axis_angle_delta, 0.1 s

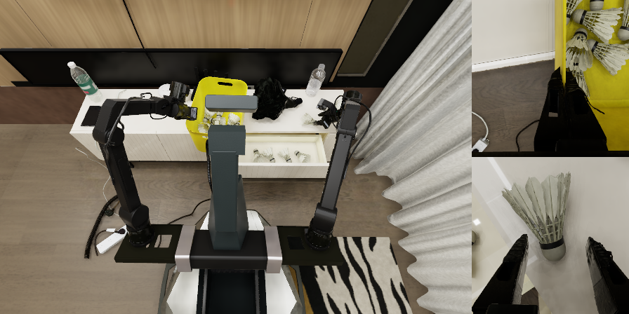R 521 -426 43, 43 49 -76, 83 -55 11, 53. L 431 183 180, 56 -13 -82, -14 -99 5, 3. Camera -198 -29 950, 48 1 -88, 2 -100 0

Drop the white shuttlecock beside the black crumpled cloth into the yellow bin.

right position: 0.0 0.1 -1.1; rotation: 0.01 0.93 -0.37 0.4; gripper: 5.4
left rotation: 0.65 -0.75 -0.12 0.1; gripper: 0.0
